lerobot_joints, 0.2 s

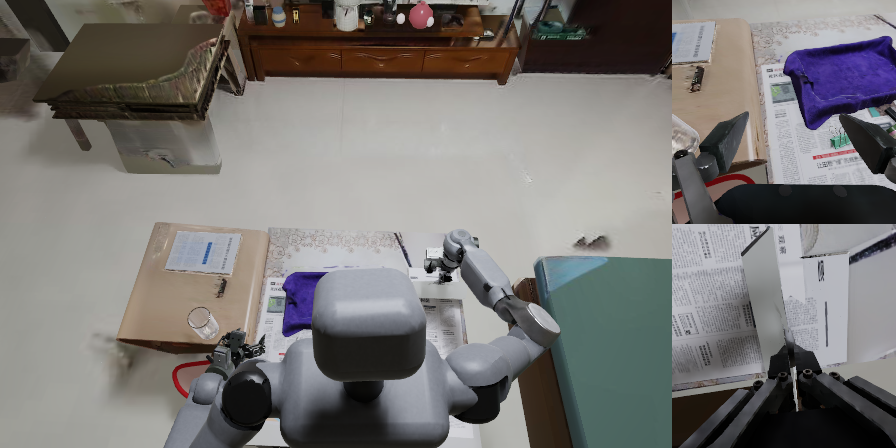R joints -23 47 -20 68 -27 -20 -70, 506 -340 130, 5 0 -100, 100 -7 5, 8. L joints 117 -54 -45 -114 -28 5 11, 294 339 216, 77 -21 -60, -26 -97 0, 88. Camera -180 34 1570, 55 1 -83, -1 -100 -2
{"right_j1.pos": -23.4, "right_j2.pos": 47.2, "right_j3.pos": -20.1, "right_j4.pos": 67.7, "right_j5.pos": -26.6, "right_j6.pos": -20.0, "right_j7.pos": -70.2, "right_grip.pos": 9, "left_j1.pos": 117.2, "left_j2.pos": -54.1, "left_j3.pos": -45.2, "left_j4.pos": -114.1, "left_j5.pos": -28.2, "left_j6.pos": 4.9, "left_j7.pos": 11.1, "left_grip.pos": 100}

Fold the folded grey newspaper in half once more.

{"right_j1.pos": -18.9, "right_j2.pos": 52.9, "right_j3.pos": -21.2, "right_j4.pos": 56.2, "right_j5.pos": -28.0, "right_j6.pos": -15.3, "right_j7.pos": -69.2, "right_grip.pos": 0, "left_j1.pos": 117.2, "left_j2.pos": -54.1, "left_j3.pos": -45.2, "left_j4.pos": -114.1, "left_j5.pos": -28.2, "left_j6.pos": 4.9, "left_j7.pos": 11.1, "left_grip.pos": 100}
